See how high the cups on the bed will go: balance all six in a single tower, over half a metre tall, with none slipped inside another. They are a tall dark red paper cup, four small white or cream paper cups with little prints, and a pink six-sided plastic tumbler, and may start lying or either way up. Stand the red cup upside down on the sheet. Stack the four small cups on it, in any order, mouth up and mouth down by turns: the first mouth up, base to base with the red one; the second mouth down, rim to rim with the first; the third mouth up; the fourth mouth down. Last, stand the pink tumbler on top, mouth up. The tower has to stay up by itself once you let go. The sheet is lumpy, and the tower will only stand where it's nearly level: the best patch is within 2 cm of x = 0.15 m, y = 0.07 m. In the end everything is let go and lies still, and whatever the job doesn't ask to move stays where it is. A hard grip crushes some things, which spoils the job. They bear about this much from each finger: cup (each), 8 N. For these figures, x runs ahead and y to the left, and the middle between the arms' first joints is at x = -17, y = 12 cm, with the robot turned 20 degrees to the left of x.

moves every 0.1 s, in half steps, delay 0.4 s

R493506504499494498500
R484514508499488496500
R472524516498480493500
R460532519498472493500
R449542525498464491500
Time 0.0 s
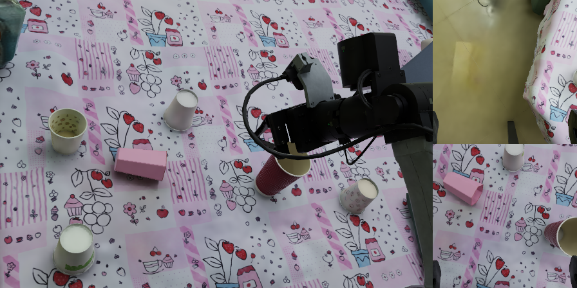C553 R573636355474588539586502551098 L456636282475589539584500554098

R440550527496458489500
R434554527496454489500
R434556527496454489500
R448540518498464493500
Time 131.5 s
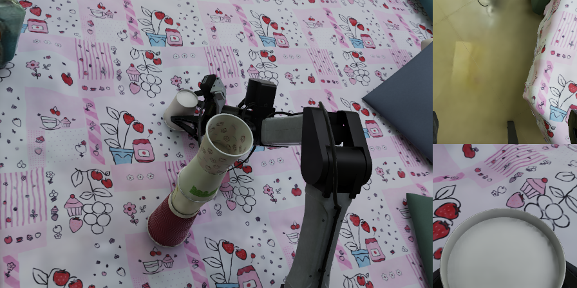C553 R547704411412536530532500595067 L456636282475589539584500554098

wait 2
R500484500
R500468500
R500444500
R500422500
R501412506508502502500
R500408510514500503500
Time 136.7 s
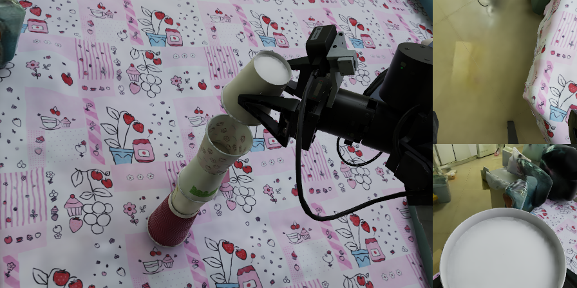C553 R545603345415532542543495590061 L456636282475589539584500554098

R493554513489504493500
R493556513489504493500
R493550513489504493500
R493544513489502493500
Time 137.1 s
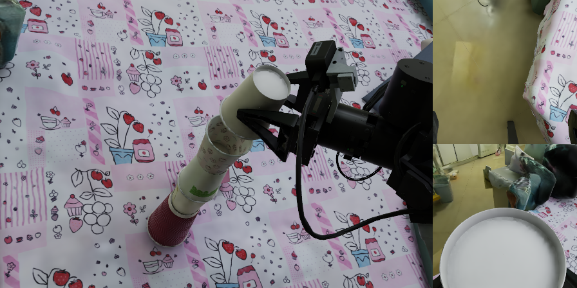C553 R546605341415532542543496590061 L456636282475589539584500554098

R494538517491502494500
R494538517491502494500
R494538517491502494500
R494538517489502493500
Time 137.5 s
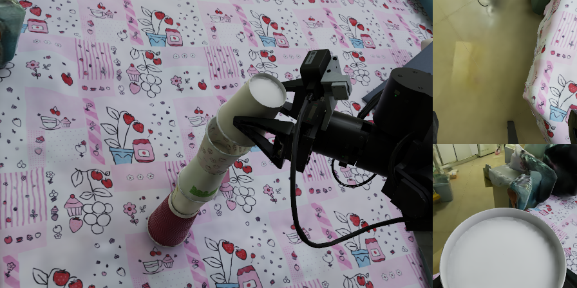C553 R545607340415532542544497590061 L456636282475589539584500554098

R494530515491502494500
R496520509495502497500
R499514506
R497508503
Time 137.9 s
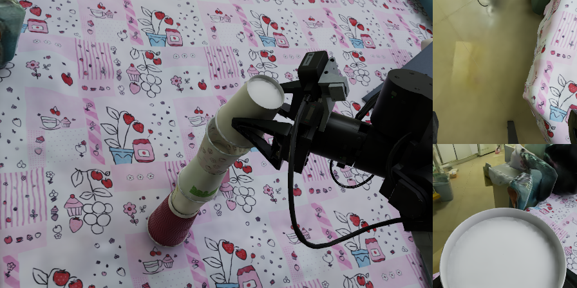C553 R545609340415533542544498590061 L456636282475589539584500554098

hold
hold
hold
hold
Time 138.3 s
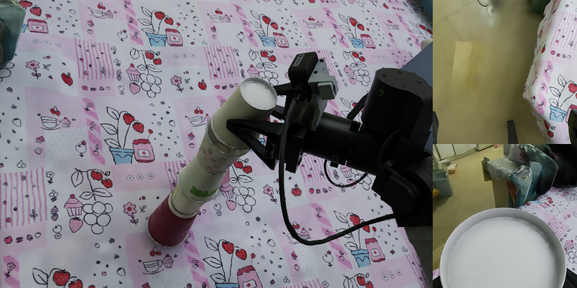C553 R545612342417536542545499590061 L456636282475589539584500554098

R500504498
R500510498
R501514496
R501514494
R503508495
